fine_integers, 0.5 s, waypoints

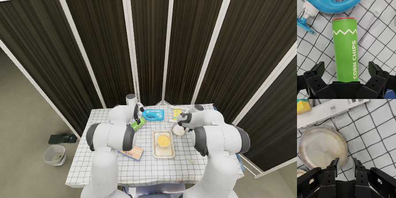R 534 -296 76, 3 7 -100, -47 -88 -8, 28. L 611 172 113, 2 -1 -100, -79 -61 -1, 85. Camera -84 26 1127, 69 2 -72, 0 -100 -2
53374,-29562,7560,-29730,7480,-239,2763,61122,17203,11329,28135,-13913,342,8455

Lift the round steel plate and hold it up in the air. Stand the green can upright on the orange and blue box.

54040,-29526,6702,-29667,7229,-299,2770,61159,17017,11242,28414,-13351,-130,8500
